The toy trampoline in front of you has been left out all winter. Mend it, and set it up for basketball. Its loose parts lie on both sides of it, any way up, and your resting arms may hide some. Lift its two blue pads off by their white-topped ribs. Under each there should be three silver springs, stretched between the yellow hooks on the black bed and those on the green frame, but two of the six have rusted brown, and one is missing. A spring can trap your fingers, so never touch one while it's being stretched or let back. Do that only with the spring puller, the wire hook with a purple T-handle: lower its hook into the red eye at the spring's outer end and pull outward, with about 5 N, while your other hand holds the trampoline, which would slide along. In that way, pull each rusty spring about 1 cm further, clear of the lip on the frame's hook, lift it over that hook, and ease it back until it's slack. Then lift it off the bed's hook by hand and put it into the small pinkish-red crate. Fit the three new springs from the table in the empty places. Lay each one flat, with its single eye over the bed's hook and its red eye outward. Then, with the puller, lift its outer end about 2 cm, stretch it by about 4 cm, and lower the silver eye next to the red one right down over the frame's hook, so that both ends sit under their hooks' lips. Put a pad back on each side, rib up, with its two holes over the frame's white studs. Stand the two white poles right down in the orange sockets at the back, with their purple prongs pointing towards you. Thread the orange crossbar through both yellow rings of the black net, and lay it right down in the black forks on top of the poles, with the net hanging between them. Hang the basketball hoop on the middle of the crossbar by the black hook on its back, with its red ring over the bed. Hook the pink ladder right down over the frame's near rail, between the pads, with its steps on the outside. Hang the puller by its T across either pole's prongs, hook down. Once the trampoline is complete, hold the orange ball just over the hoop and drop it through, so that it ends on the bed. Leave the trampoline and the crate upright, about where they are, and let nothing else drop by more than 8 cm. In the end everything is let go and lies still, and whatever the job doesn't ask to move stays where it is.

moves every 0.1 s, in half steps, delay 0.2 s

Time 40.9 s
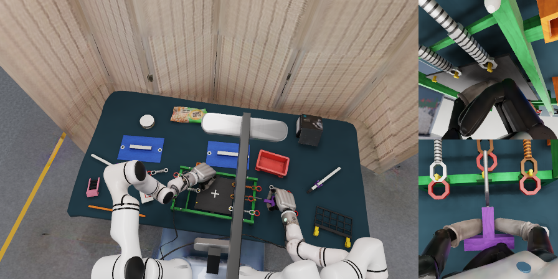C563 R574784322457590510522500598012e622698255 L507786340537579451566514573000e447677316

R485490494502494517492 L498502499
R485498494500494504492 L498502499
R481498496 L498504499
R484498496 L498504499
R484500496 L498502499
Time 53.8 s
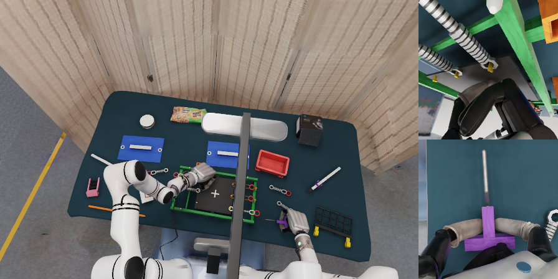C563 R588795301466594506517500599012e624698238 L507786340537579451566514573000e447677316

R499516497
R499514497
R499512497
R499510497
R501508498
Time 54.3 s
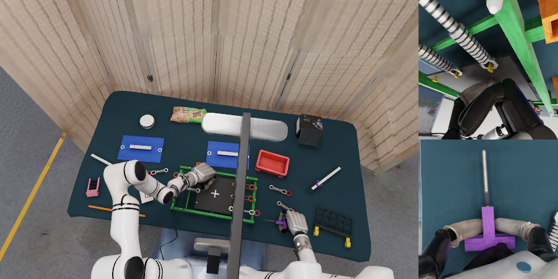C563 R588798301466594506517500599012e623700238 L507786340537579451566514573000e447677316

R499504497
R499502497
R499502497
R500502496
R500502496
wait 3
R501502498499500497514
R501500498499500497509
R503496499500500500518
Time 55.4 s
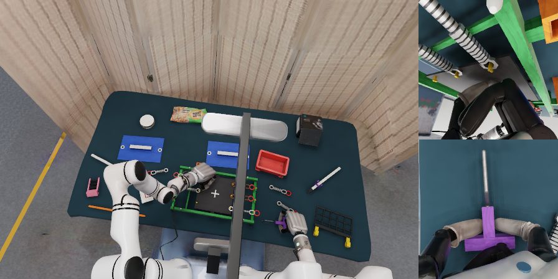C563 R588799301466594506516500599012e623701238 L507786340537579451566514573000e447677316

R504490500500500500514
R506482501501500498509
R505474503
R509464505
R511456504
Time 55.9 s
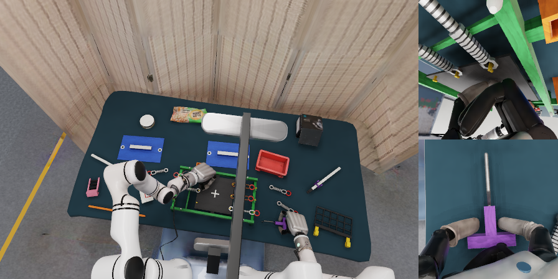C563 R588795299466594505517501599023e624697238 L507786340537579451566514573000e447677316

R513458505
R510466506
R495468525504500498500
R481466542505498498500
R467464555507498499500
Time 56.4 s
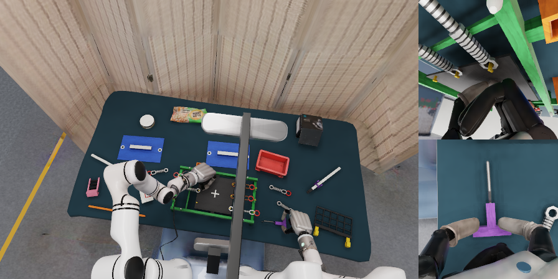C563 R589788300466594505517501599023e626692239 L507786340537579451566514573000e447677316

R463466557506498497500
R461468554505498498500
R457470552507498499500
R454476552505500498500
R449476554504500500500
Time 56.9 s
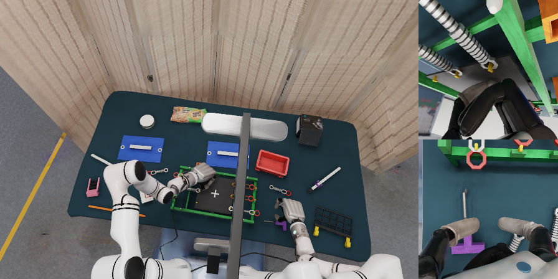C563 R579781312468594508514496599023e625694247 L507786340537579451566514573000e447677316

R445480552506500501500
R445484549507500499500
R442488545507500499500
R444488546507502499500
R442490545
